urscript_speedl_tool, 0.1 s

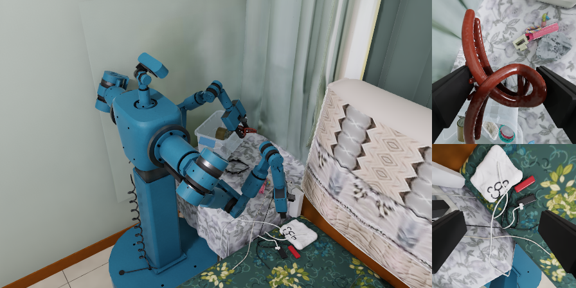R 286 1145 1185, 21 97 14, -10 16 -98, 72. L 142 1055 1657, 47 88 3, -45 27 -85, 60. Camera 1314, 0 56 83, 100 0 0

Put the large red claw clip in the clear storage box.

speedl(in_tool([0.000, 0.000, 0.000, 0.00, 0.00, 0.00]), a=5) # right
rq_move(0) # right
speedl(in_tool([-0.241, -0.235, -0.039, 0.08, -0.35, -0.02]), a=5) # left
rq_move(186) # left
